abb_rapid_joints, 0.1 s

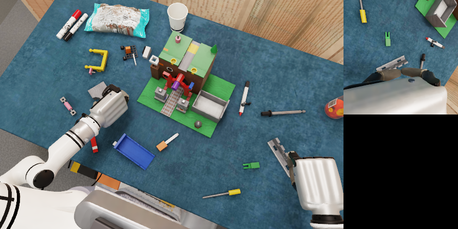R joints 31 -76 -37 -94 -82 112 -26, 291 -302 186, 32 19 -93, 80 48 37, 0, tips -4 84 120, -1 111 126, -9 86 77, -27 86 72, -46 90 69. L joints 28 -113 -37 -95 132 23 98, 308 254 62, 47 60 -65, 77 -64 -3, 81, tips -3 48 136, -2 146 144, 10 86 85, 28 87 81, 46 93 78. Camera 132 -46 767, 28 11 -95, 39 -92 0
T_ROB_R: MoveAbsJ [31.2,-76.3,-37.3,-93.8,-82.2,112.2,-25.7], vmax, fine, tool0;
T_ROB_R: g_MoveTo 0.0;
T_ROB_R: Set_thumb [-3.7,84.2,120.5];
T_ROB_R: Set_index [-1.2,110.6,126.3];
T_ROB_R: Set_middle [-8.9,86.0,77.1];
T_ROB_R: Set_ring [-26.8,85.6,72.1];
T_ROB_R: Set_little [-45.8,90.4,68.8];
T_ROB_L: MoveAbsJ [27.7,-113.2,-37.4,-95.3,132.5,22.6,98.2], vmax, fine, tool0;
T_ROB_L: g_MoveTo 81.1;
T_ROB_L: Set_thumb [-3.1,48.4,135.6];
T_ROB_L: Set_index [-2.1,146.3,143.8];
T_ROB_L: Set_middle [9.7,85.8,85.1];
T_ROB_L: Set_ring [27.7,87.1,80.6];
T_ROB_L: Set_little [46.3,93.3,77.9];

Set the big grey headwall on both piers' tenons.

T_ROB_R: Set_thumb [-3.7,84.0,120.6];
T_ROB_R: Set_index [-1.1,110.1,126.0];
T_ROB_R: Set_middle [-8.9,86.0,77.0];
T_ROB_L: MoveAbsJ [27.1,-115.7,-39.8,-90.8,129.9,24.5,95.0], vmax, fine, tool0;
T_ROB_L: g_MoveTo 88.6;
T_ROB_L: Set_thumb [-3.1,48.7,135.7];
T_ROB_L: Set_index [-2.1,145.9,143.9];
